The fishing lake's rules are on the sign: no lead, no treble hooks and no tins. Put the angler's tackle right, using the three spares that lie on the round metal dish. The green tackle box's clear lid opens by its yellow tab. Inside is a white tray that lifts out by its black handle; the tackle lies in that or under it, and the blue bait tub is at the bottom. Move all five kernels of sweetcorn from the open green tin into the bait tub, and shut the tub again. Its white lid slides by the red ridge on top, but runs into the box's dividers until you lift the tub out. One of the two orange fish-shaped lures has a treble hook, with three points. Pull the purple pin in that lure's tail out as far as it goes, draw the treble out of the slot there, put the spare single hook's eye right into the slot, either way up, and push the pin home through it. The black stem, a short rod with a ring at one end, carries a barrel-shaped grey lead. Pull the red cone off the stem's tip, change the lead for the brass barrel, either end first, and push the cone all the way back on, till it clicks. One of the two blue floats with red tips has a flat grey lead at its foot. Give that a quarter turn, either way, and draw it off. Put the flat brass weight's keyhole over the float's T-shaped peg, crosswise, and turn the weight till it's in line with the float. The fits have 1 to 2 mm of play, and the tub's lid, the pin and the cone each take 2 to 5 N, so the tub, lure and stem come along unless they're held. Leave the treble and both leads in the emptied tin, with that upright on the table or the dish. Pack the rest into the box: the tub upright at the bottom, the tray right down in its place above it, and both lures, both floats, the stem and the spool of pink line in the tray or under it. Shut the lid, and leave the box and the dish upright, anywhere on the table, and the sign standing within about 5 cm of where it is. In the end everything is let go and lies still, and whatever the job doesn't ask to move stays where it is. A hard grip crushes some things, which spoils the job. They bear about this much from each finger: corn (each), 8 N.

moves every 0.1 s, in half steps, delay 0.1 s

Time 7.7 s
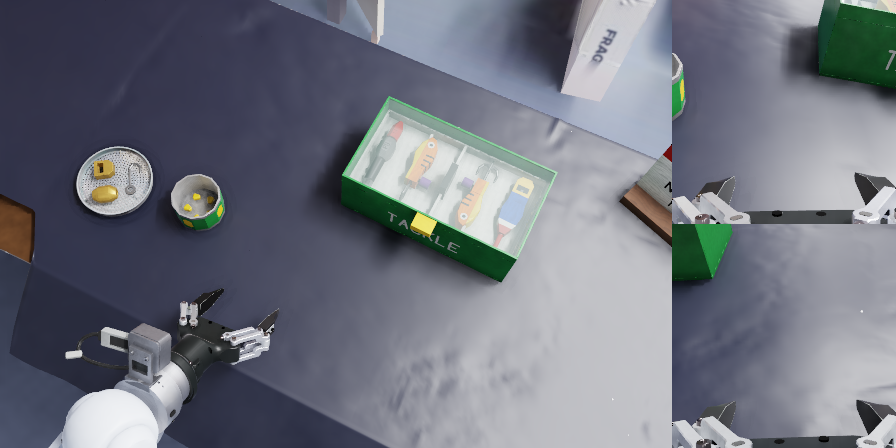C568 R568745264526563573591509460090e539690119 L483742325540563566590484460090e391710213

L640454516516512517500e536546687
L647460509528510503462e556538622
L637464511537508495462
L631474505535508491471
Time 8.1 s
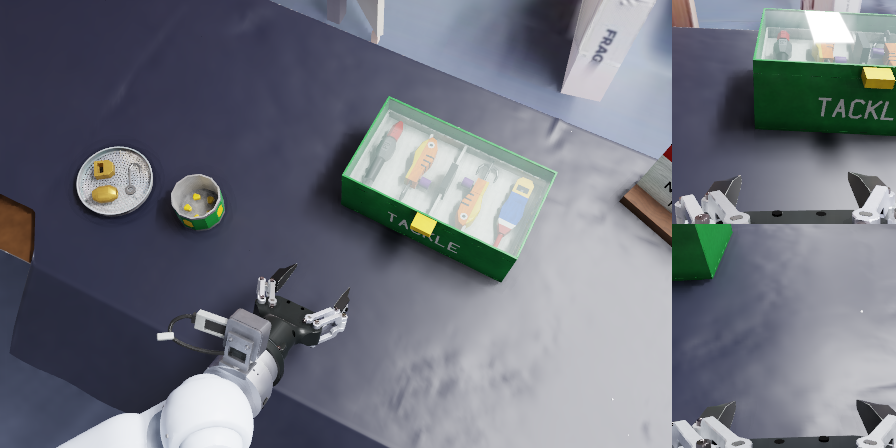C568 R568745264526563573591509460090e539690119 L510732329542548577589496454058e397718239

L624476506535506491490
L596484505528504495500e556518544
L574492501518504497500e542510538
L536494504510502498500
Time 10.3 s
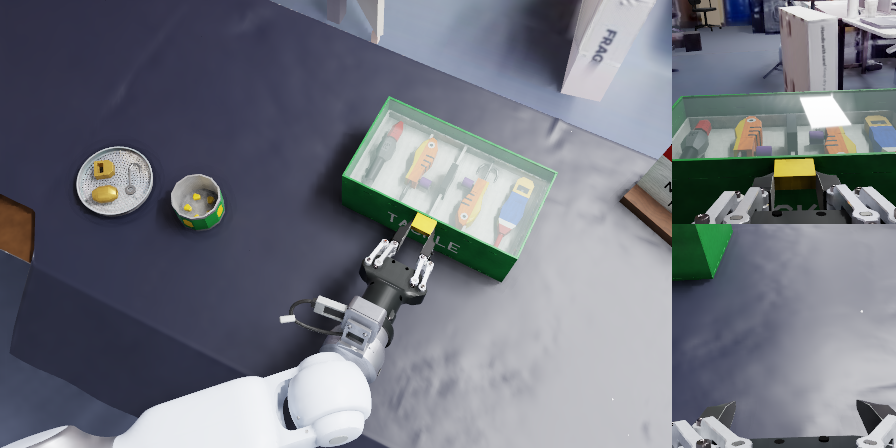C568 R568745264526563573591509460090e539690119 L536733346545531584588500453030e418722257

L500502500500500500490
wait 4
L500488500492500506490
L501476502484500509490
L505456507477500512490
L508440514471500514490e556486565
L510424519471500513490e539442642
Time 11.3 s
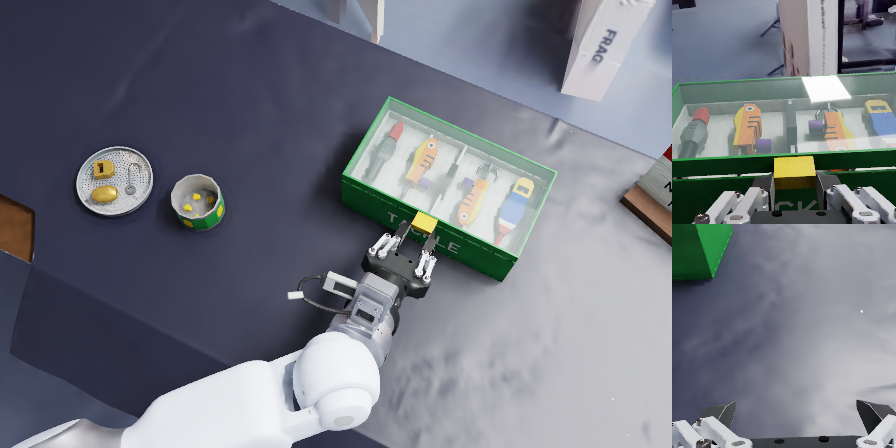C568 R568745264526563573591509460090e539690119 L536731346540552576588501453030e423719266

L513416525475500513490
L512416523475500517490e534386670
L511416521473500518490e514312696
L506426499478500514490
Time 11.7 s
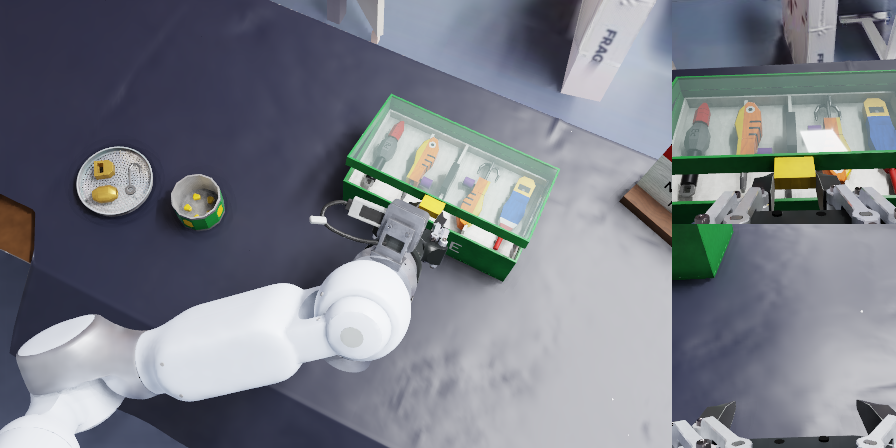C568 R568745264526563573591509460090e539690119 L538720348533572561588499453030e429697294

L497434482482498514490e492246645
L492454460496496510490e505306583
L492472445504494505490
L498490425504496500490
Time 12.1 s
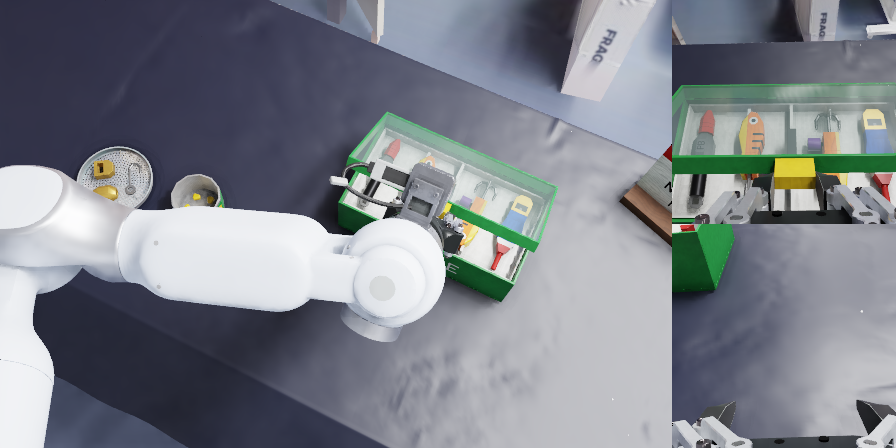C568 R568745264526563573591509460090e539690119 L536713338525579555591500458030e431658317

L506492421504496500490
L513488438503498501490e549400512
L513480460503500501490e542416506
L517460499501500502490
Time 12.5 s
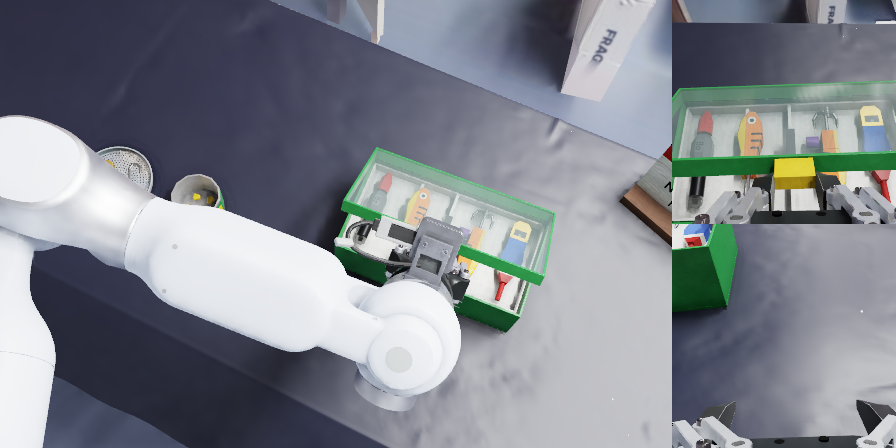C568 R568745264526563573591509460090e539690119 L537712328522580556592501461030e436642319

L521442528498502501490
L528432551e503438497
L530434561e507432495
L532440569
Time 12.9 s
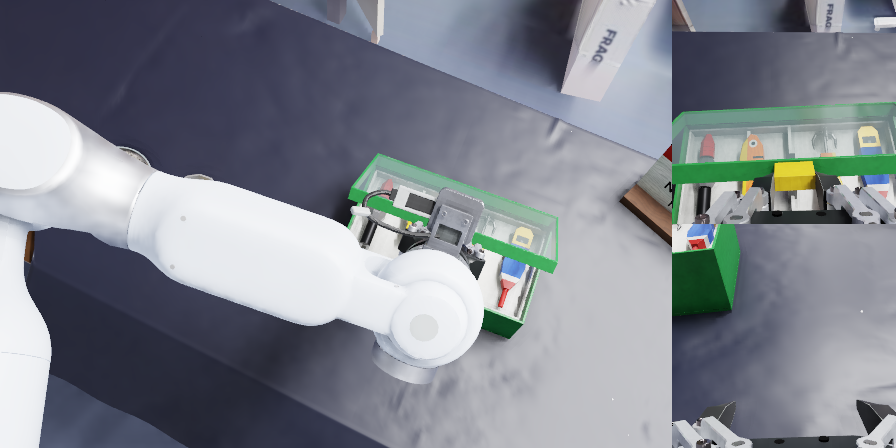C568 R568745264526563573591509460090e539690119 L541703335523581554592501461030e438634319

L531450567
L532458571
L534464575e522468495
L532474575e525474493
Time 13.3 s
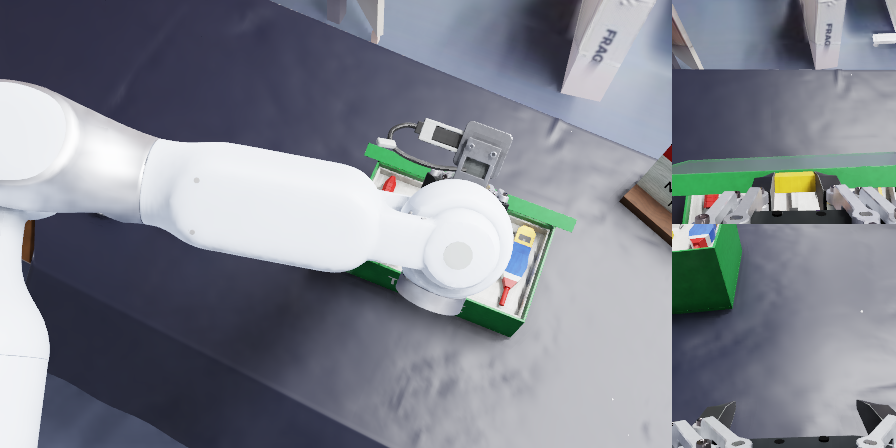C568 R568745264526563573591509460090e539690119 L547696348523581554592500460030e441628318

L530480576
L531492578
L531500578
L526510567
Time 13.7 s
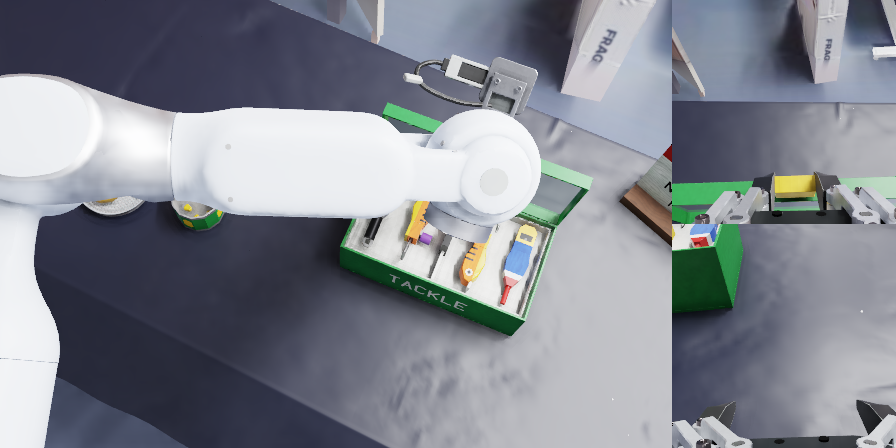C568 R568745264526563573591509460090e539690119 L554694365524580555592500460030e446626317

L521516559
L510514533
L500508511
L498506501499498503521
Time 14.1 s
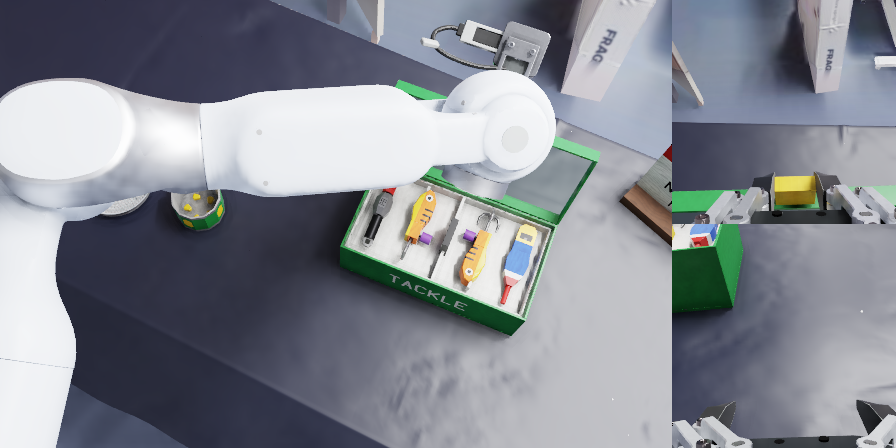C568 R568745264526563573591509460090e539690119 L557695370524580555592500460030e450627317

L498506501499498503521
L499504498500500500517e499510503
L503500497e498510501
L503500497
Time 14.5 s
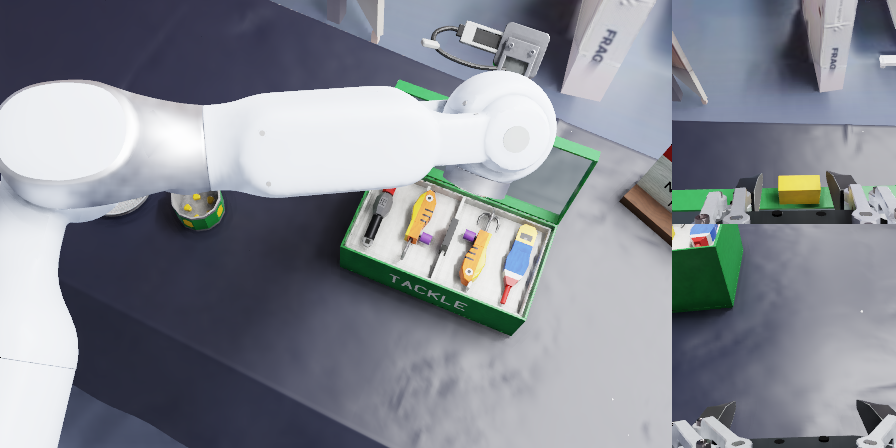C568 R568745264526563573591509460090e539690119 L556696371523580555592501461050e450628317

L502498499
hold
hold
hold
hold
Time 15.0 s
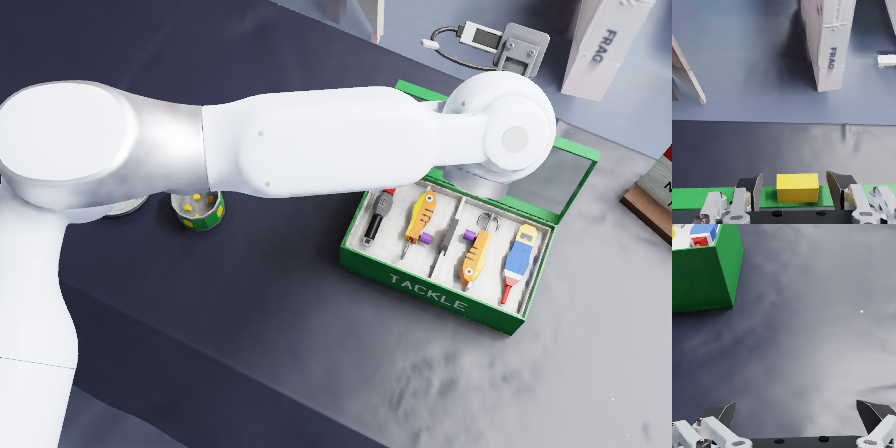C568 R567745265524563574591511461090e542692121 L556696370523580555592501461050e448628317

hold
R489492520504496509500 L494482485
R480486539506490519500 L486464473
R472472571512484532500e570540542 L468466466498504501500
R465464591515480541500e593548560 L450484465498508501500
R462460605514476542500 L419512458495512504500
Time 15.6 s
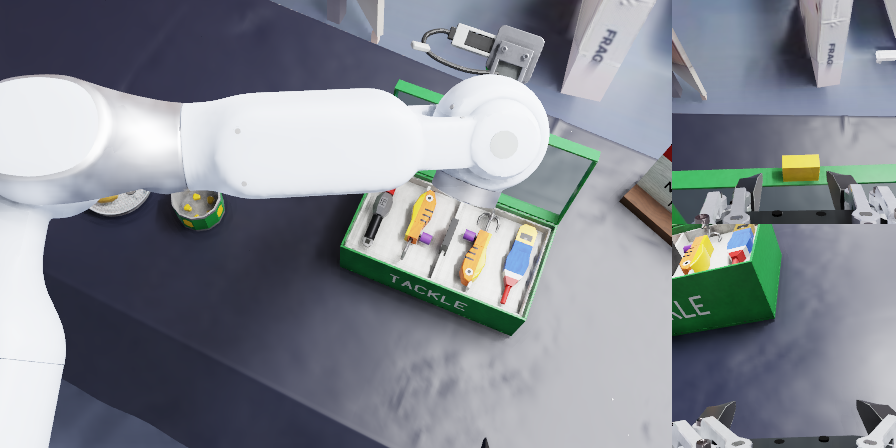C568 R559741277502560580590534472090e551698129 L550692365523581554591501459050e441627318

R461462608510474544500 L400530449493516505500
R463458612488486518500e664534645 L388538446492516506500
R462468605466496491500e683522705 L384542443492516506500
R439456611457498471460e637538785 L385542440492518506500
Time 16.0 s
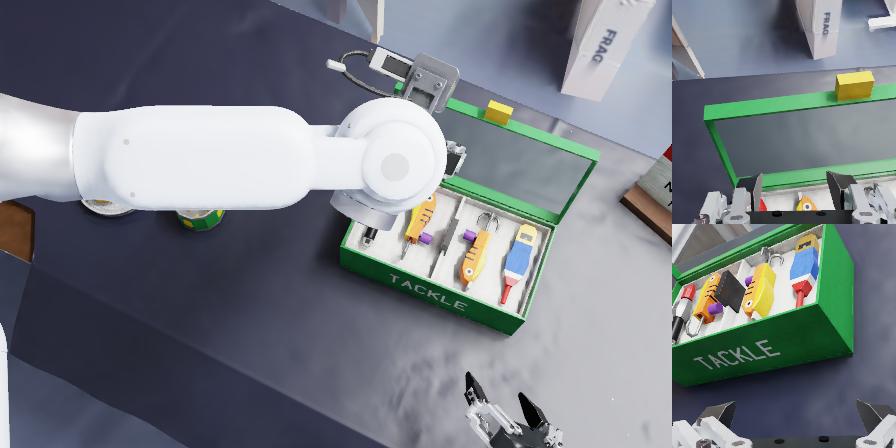C568 R552734299485566574585547475085e574708160 L525699354526585546586502448050e416628315

R434448621453502457460e575540853 L383544441492518506500
R430446628448504448460e595452905 L383544441490518507490
R427440634444504441473e646270955 L382544442490516507490
R448444612449502441485e631180905 L385542445492516506493
